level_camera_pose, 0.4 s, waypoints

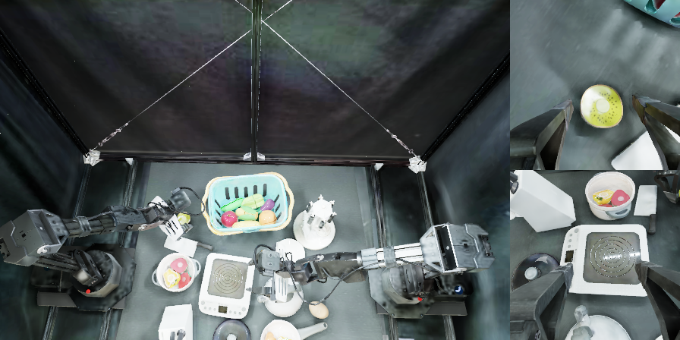R -2 1062 200, -83 56 0, 6 8 99, 62. L -227 1200 415, 43 84 33, 60 0 -80, 62. Camera 1227, 1 89 45, 100 -1 0
R499765300417556500506508599062 L443800354543584533560500420062

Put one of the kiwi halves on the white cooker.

L444800354543584533560500420062
